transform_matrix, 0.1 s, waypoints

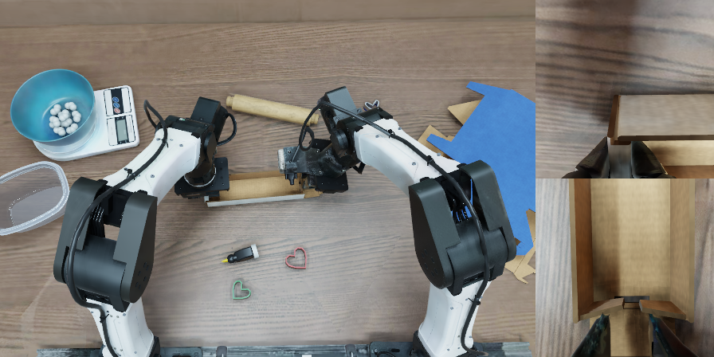R 347 -57 36, -4 40 -92, 100 7 -2, 21. L 334 151 25, -2 1 -100, 7 -100 -1, 8. Camera 26 22 900, 36 0 -93, -2 -100 -1
right matrix: -0.058 0.997 -0.044 0.347 0.914 0.070 0.400 -0.057 0.402 -0.017 -0.915 0.036; gripper: 0.021
left matrix: 0.997 0.071 -0.015 0.334 0.071 -0.997 0.012 0.151 -0.014 -0.013 -1.000 0.025; gripper: 0.008

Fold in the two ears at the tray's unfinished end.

right matrix: -0.056 0.998 -0.042 0.347 0.914 0.068 0.400 -0.056 0.402 -0.016 -0.916 0.036
left matrix: 0.997 0.068 -0.025 0.333 0.068 -0.998 -0.004 0.149 -0.025 0.002 -1.000 0.025; gripper: 0.000
